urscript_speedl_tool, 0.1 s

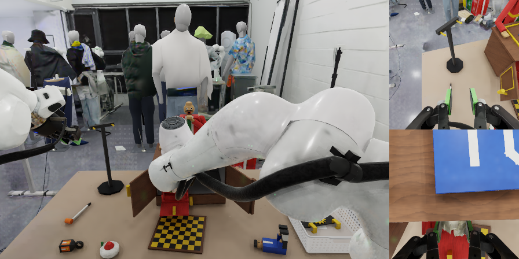R -70 520 813, -2 91 42, 100 0 4, 44. L -399 291 744, 13 69 71, 98 0 -18, 33. Camera 623, 0 33 94, 100 1 0

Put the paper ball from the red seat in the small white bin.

speedl(in_tool([-0.020, -0.002, -0.154, 0.00, 0.00, 0.00]), a=5) # right
rq_move(243) # right
speedl(in_tool([0.000, 0.000, 0.000, 0.00, 0.00, 0.00]), a=5) # left
rq_move(156) # left
